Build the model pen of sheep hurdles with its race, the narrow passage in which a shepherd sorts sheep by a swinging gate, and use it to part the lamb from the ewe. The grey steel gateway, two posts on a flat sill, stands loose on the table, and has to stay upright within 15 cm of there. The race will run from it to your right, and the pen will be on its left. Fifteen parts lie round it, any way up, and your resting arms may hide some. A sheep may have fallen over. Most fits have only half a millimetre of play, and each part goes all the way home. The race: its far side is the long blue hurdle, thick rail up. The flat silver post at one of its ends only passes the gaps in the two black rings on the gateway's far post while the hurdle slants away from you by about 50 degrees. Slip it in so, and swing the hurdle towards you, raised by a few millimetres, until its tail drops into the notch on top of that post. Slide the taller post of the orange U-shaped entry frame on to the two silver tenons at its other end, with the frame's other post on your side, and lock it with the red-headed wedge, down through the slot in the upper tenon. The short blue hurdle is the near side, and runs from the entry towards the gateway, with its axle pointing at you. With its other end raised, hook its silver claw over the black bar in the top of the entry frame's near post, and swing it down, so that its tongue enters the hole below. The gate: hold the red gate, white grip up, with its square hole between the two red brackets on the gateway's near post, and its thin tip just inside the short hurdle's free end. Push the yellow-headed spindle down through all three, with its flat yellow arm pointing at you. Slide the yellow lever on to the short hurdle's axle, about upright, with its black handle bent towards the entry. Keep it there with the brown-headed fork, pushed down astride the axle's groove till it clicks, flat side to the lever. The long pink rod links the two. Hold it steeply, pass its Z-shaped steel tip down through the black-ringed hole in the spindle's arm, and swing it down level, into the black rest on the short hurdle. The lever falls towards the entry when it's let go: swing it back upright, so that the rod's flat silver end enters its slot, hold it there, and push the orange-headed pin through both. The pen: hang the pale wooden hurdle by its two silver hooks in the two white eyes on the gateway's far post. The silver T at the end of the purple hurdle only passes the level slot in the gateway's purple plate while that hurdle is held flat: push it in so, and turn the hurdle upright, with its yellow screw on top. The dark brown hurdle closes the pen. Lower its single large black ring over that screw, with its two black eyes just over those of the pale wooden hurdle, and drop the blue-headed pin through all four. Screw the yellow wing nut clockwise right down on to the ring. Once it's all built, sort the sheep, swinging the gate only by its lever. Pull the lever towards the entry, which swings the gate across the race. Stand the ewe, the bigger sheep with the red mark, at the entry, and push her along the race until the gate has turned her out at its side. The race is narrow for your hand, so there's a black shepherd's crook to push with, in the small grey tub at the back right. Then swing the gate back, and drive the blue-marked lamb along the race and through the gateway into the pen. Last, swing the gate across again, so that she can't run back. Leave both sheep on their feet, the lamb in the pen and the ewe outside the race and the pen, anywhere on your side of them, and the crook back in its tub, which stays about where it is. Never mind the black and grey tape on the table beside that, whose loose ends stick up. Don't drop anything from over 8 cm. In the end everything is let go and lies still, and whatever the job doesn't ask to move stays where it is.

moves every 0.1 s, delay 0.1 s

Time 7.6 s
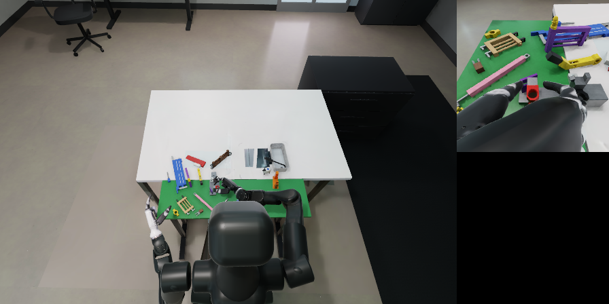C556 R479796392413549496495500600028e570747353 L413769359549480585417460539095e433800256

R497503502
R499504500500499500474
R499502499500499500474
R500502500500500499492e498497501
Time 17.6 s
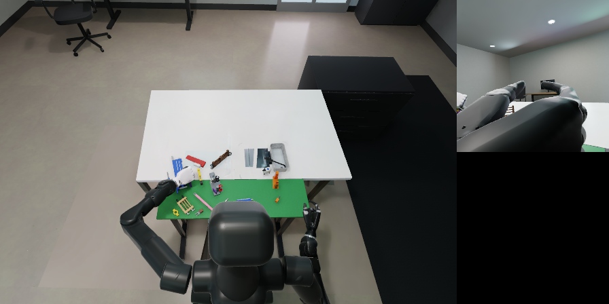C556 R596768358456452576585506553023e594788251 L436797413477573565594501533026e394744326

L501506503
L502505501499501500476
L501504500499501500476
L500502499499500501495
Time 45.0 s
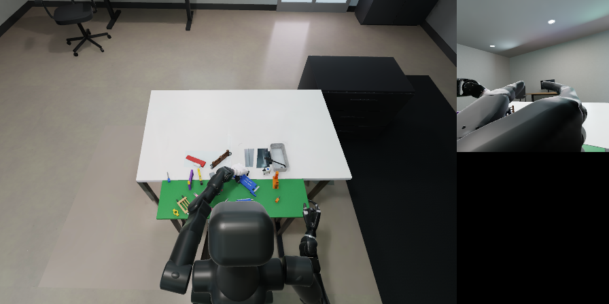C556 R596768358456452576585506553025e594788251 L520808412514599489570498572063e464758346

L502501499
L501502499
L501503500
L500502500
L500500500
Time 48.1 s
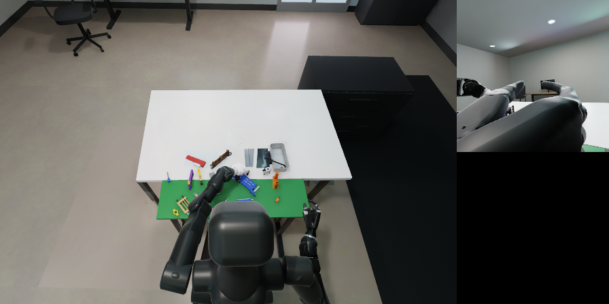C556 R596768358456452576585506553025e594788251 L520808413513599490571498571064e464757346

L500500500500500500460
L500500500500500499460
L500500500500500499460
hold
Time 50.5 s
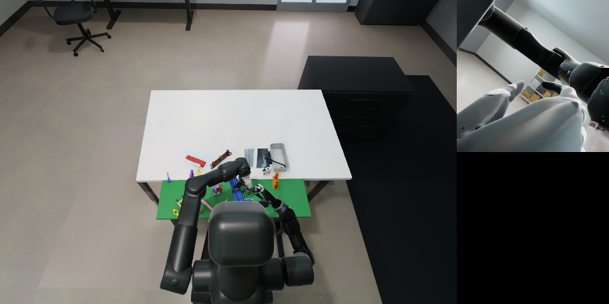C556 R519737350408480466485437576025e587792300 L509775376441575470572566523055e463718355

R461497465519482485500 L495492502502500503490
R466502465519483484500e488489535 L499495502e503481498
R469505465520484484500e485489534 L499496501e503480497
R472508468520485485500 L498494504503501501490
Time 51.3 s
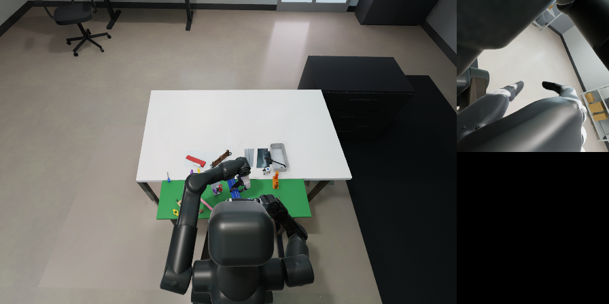C556 R496745324436543436432430522025e581782324 L507773375438573471569568523055e464710354

R489522480521487483500 L498497503
R492523485522488483500 L501498500
R495524488522489483500 L501501498
R498524495523490484500 Le506489497
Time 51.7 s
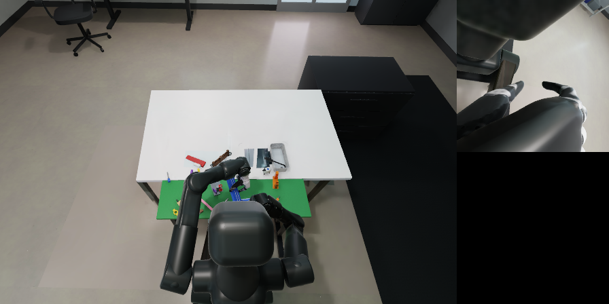C556 R492755317459572444416447492025e577774335 L506772376437572472569569523055e465706353

R500523499523490484500 Le507488496
R502515505523491483500e494449536 L499499502
R504508508523491483500e494438539
R507502518526493483500
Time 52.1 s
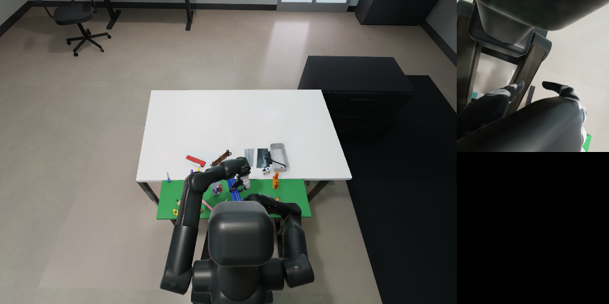C556 R492764315481590460410468472025e573764344 L506772376437572472569569524055e466703353

R507498522526494483500
R507495524526494484500e484431525 Le505493497
R507494527526493485500e485427521 Le505492497
R508494532527494484500 L499499502
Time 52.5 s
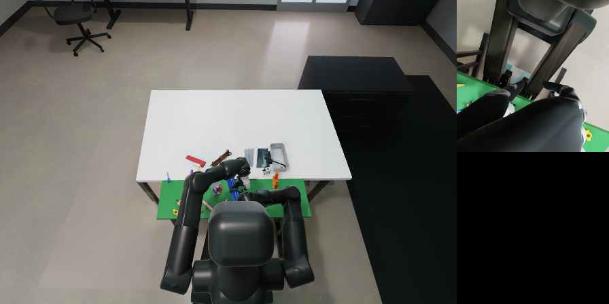C556 R496765323507600494410504457025e567739356 L506773375438573471569569523055e467702352

R508494536527496484500
R506494536527496485500e480442504
R505494536526496485500e480442501
R506493540527497485500
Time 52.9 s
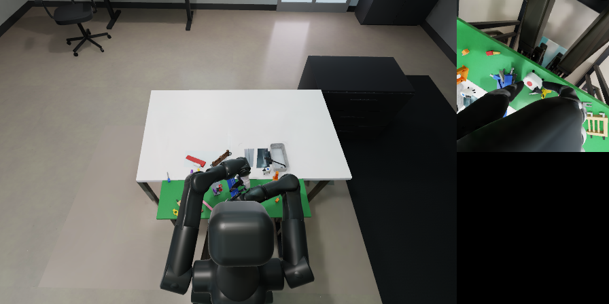C556 R499765335525594524415533459025e562721359 L506773376437572472569569523055e467701352

R504493541528497486500
R499496536525498487500e472463494
R495497531522498488500e469464492
R495496530519498490500 Le504495498
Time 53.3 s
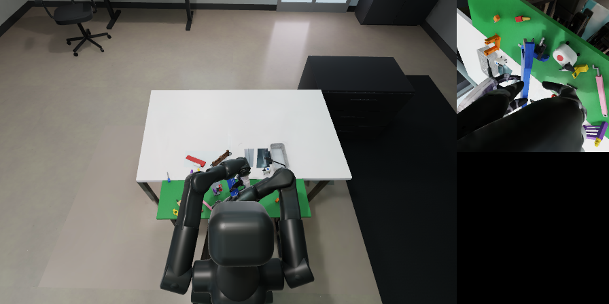C556 R501764350540574555425560473025e553706358 L506773376437572471569569523055e468701352

R496499527516498492500 Le504495498
R502505521509499495500e490486495
R507509515503500498500e500485496
R506503510
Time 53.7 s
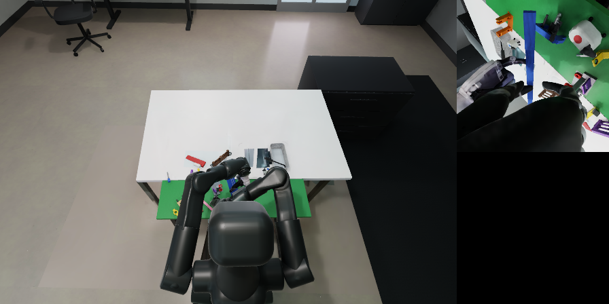C556 R500766360545557569432572485025e546700356 L506773375437572471569569523055e468700351

R504498506
R500498503
R499498502
R500499502
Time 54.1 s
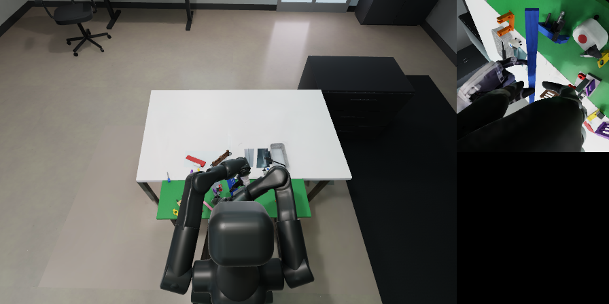C556 R501766361545556569432572486025e546698355 L506773376437572472569569523055e468700351

R500499502
hold
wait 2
R501501502500500500496
R502503504
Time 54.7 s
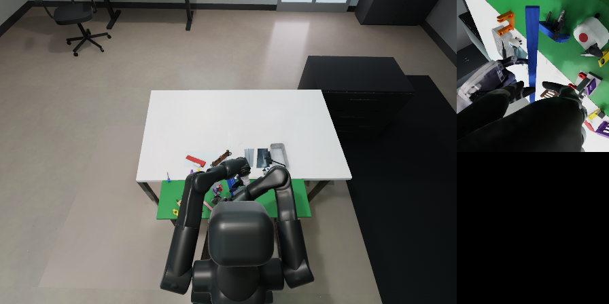C556 R501766362545556570432572486025e546697355 L506773376437572471569569523055e468700351

R503504505e498488496
R504505505e497483495
R505502506
R504501505
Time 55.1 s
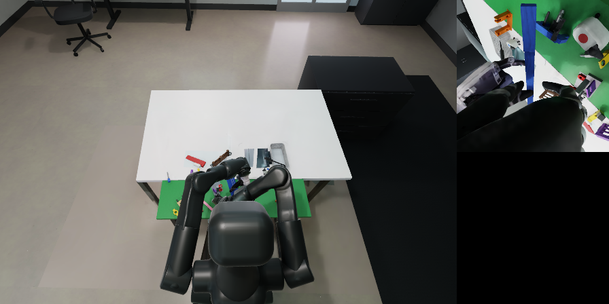C556 R501768363545556569432572485025e546695355 L506773376437572471569569523055e468700351

R503503505e498490496
R504505505e497489496
R504502506502500500500
R503502505
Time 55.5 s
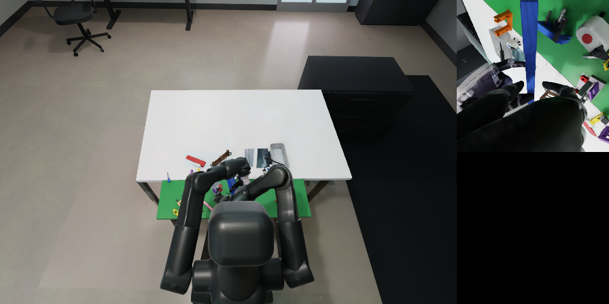C556 R503769366545556570432572486025e546692353 L506773376437572471569569523055e468700351

R504504504
R504505503
R503504501499499499477e499497499
R502503500499499499477e498497499
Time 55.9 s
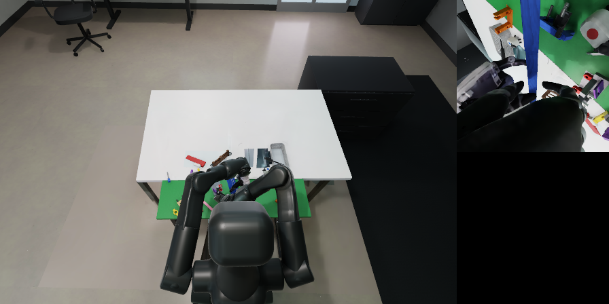C556 R504770368544555571431572487019e546691353 L506773376437572471569569523055e468700351

R501501499500500499494
R501501499500500499494
R501501499500500500494
R501501499
hold
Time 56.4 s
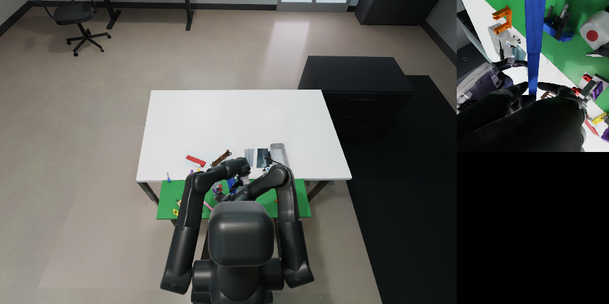C556 R504770368544555571431572487012e546691353 L506773376437572471569569523056e469700351

hold
hold
L500499500500500500518
L500499500500500500518
L500500499500500500515
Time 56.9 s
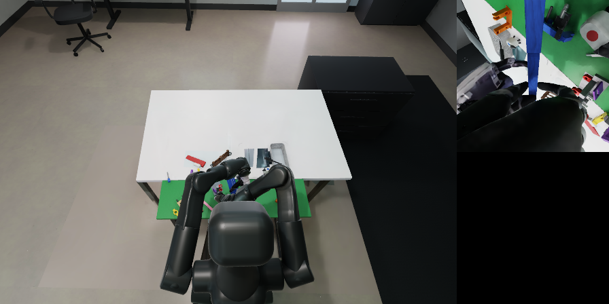C556 R504770368544555571432572487012e546691353 L506773376437573472569569523058e469700351

L500500500500500500505
hold
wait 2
L506493502
L513486504
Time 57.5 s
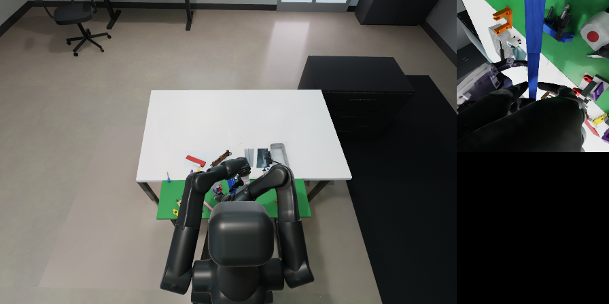C556 R504770368544555571432572487012e546691353 L506772376437573471569569523063e469700351

L518481506
L520481506
L513489504
L507496501
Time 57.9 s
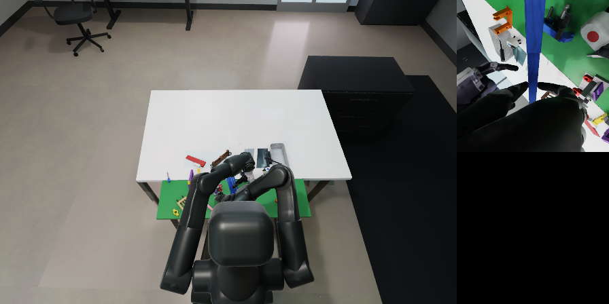C556 R504770368544555571432572487012e546691353 L511766379438573471569568524063e474700350

L502499499
hold
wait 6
L493493505501496496500
L486486510502493491500
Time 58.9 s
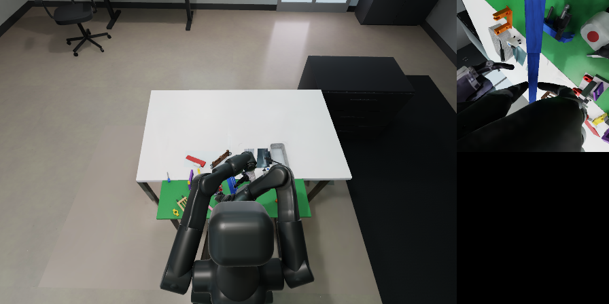C556 R504770368544555571432572487012e546691353 L512766378437573471569569523063e476700350

L473480515504488485500
L464478517505485481500
L456479514504483479500
L453482511504482478500
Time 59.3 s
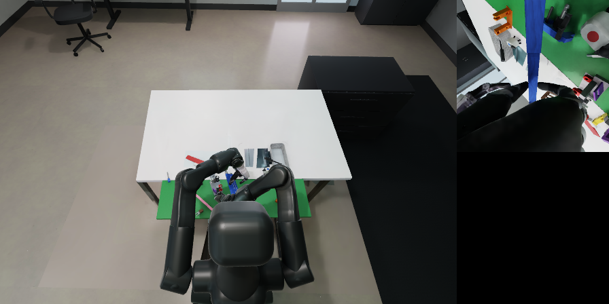C556 R504770368544555571432572487012e546691353 L505759382459585468578551536063e456693350

L452485507504482477500
L451489505504482477500
L451492503504482477500e416516476
L451495501503481477500e420522471
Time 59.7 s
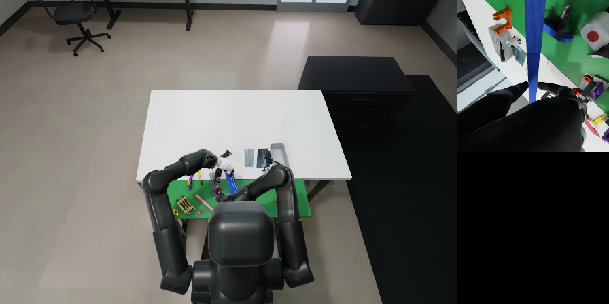C556 R504770368544555571432572487012e546691353 L491753384494595469580523556063e426691344

L451499499503481477500
L450502497503481478500
L451502495503482478500
L452504494503482477500
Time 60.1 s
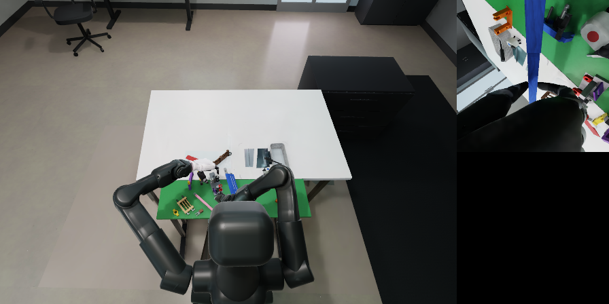C556 R504770368544555571432572487012e546691353 L475751384531593478568495573063e401699332

L452507492502482477500
L452509490502482478500
L452512489502482478500
L452513488501482478500e469529453
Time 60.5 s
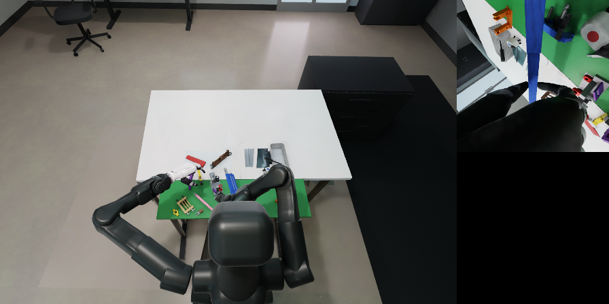C556 R504770368544555571432572487012e546691353 L460750382562578495545470584063e385708316

L453517485501482479500e475528455
L453520484501482479500
L456523482500484480500
L459522483500485482500
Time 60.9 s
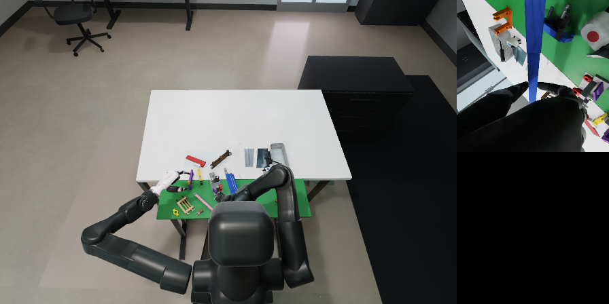C556 R504770368544555571432572487012e546691353 L445751378582554515514455588063e376717301

L468521485499488486500
L475521487498491489500e493527475
L481517489499493491500e494534472
L480520488498492492500
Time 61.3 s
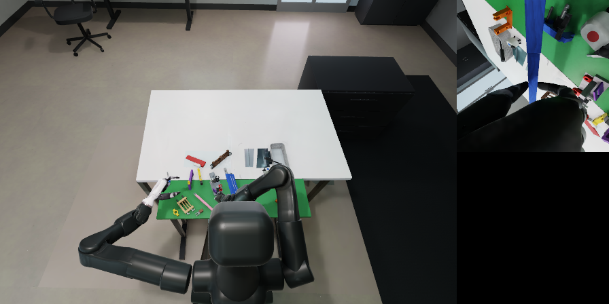C556 R504770368544555571432572487012e546691353 L435753374589536529492450586063e374724293

L480527485496492491500
L480524485498492491500e501543465
L479524483499491488500
L477528481498490486500
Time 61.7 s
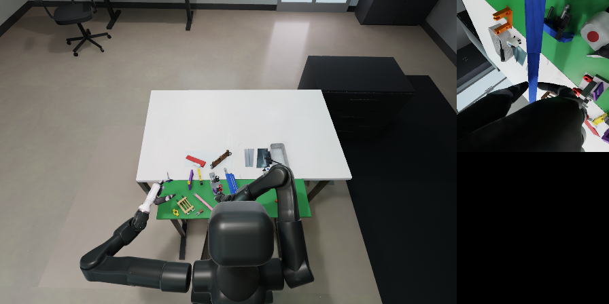C556 R504770368544555571432572487012e546691353 L428755371589524538478450583063e373738282

L475533479497489486500
L474533478498489486500
L477532477499490486500e536564451
L480530477500490487500
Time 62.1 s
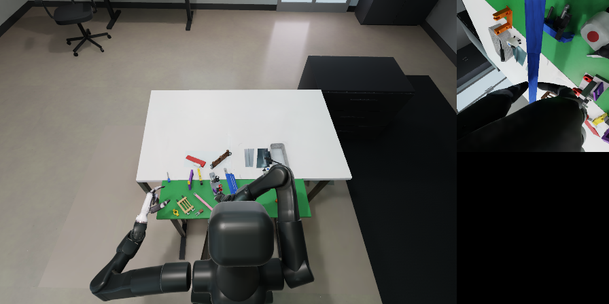C556 R504770368544555571432572487012e546691353 L419762365587508548460454579063e380758267

L489522484499493491500
L496513492498497496500
L499504498
hold
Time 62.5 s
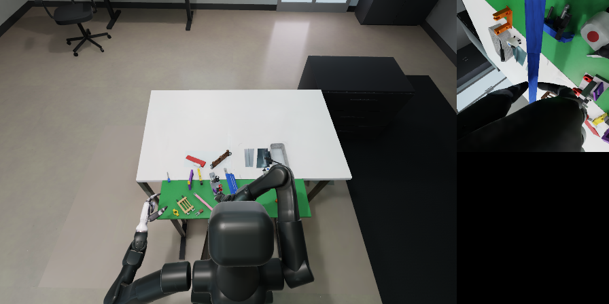C556 R504770368544555571432572487012e546691353 L415769360584500555450459576063e388771257

Le503503498
Le503503498
hold
L501502500
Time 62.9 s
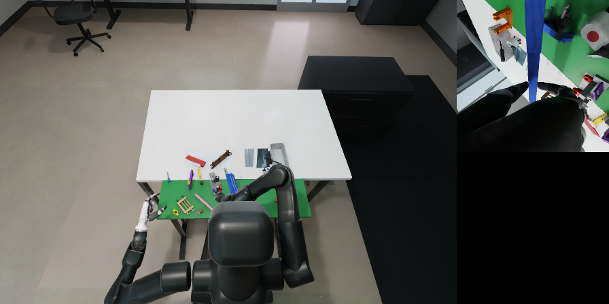C556 R504770368544555571432572487012e546691353 L415768360584500554451458576063e389771257

hold
R507500500499504504494
R514499499499507508494
R523499498499510511494
R528499498498512514494
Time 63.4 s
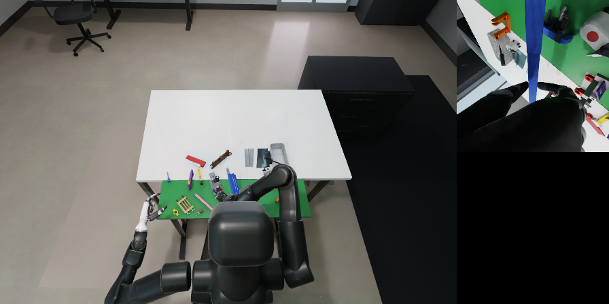C556 R506770367544558569428568489012e549691354 L415769360584500554451458576063e389771257

R535500496497516517494
R541500496497518520494
R544501495496519521494
R545501495495519522494e581535485
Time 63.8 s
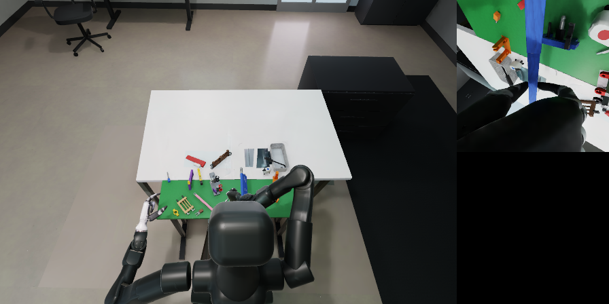C556 R516769366541569560413550503012e568694354 L415769360584500554451458576063e389771257

R545501495496520522494e582541478
R548504494495522522494
R548505492495521521494
R545502494496519521494e569536451
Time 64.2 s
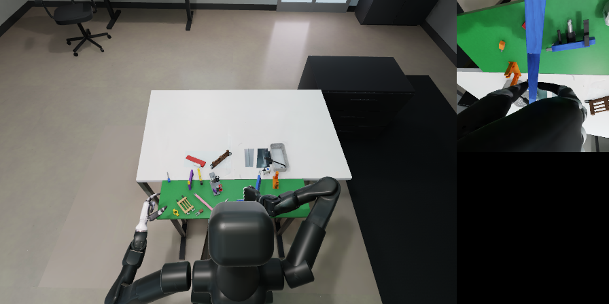C556 R532768365532582547406523524012e596706348 L415769360584500554451458576063e389771257

R537504494496516517494
R532506494496514512494
R530505493496513513494
R532503493496514516494
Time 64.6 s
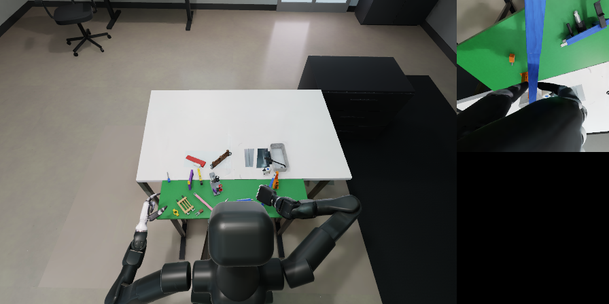C556 R545768364518590539410499544012e618717330 L415769360584500554451458576063e389771257

R542504493496518518494
R547505493495521520494
R549507492494521520494
R550509491494521519494
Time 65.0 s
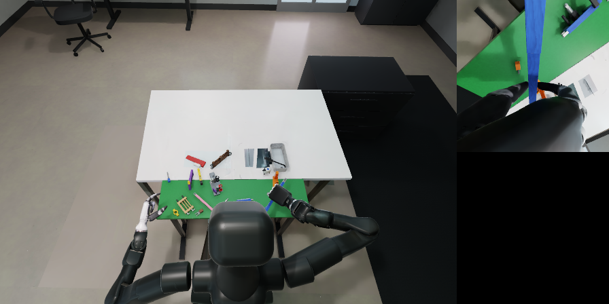C556 R555766363501594535421480558012e630723313 L415769360584500554451458576063e389771257

R550508490494521518494e516490439
R549509490494521518494
R548510489494520518494
R548510488494519518494
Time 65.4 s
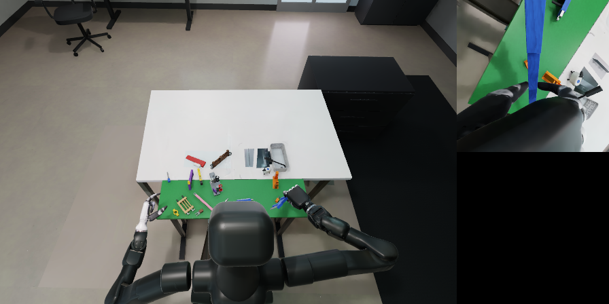C556 R570765362481593533448462576012e637720291 L415769360584500554451458576063e389771257

R545508489494518517494
R543507490494517516494
R535506492495514513494
R529506493496512509494
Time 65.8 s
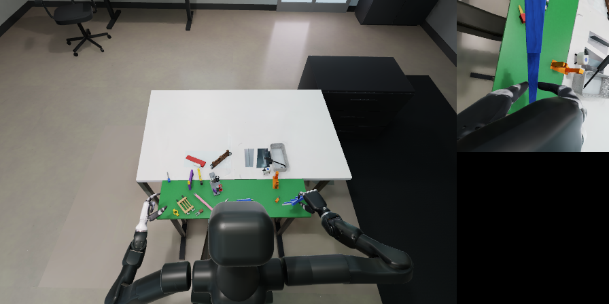C556 R587766360462586535482456588012e637707280 L415769360584500554451458576063e389771257

R522504494497509508494
R518502495498507508494
R511502497498505504494
R505502498
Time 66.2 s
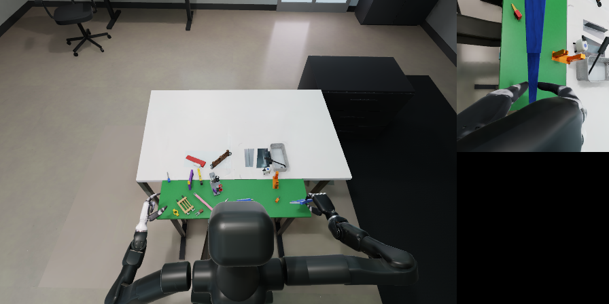C556 R595767358457582537497458591012e636702279 L415769360584500554451458576063e389771257

hold
hold
hold
R499489501500500501494
R499479501
